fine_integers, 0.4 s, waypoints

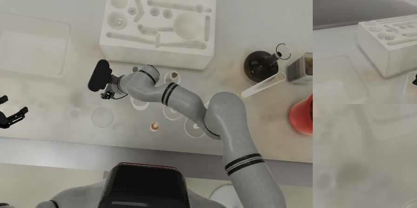R 355 184 85, 14 48 -87, 96 -28 0, 52. L 227 412 256, 73 -33 -59, -39 -92 3, 66. Camera 154 12 854, 20 -4 -98, 9 -99 6
35511,18421,8531,-22130,-16628,-5862,5241,22699,41172,25554,25865,-5093,12963,6560

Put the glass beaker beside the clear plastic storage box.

35887,18400,13251,-22139,-16601,-5991,5390,22699,41172,25554,25865,-5093,12963,6560
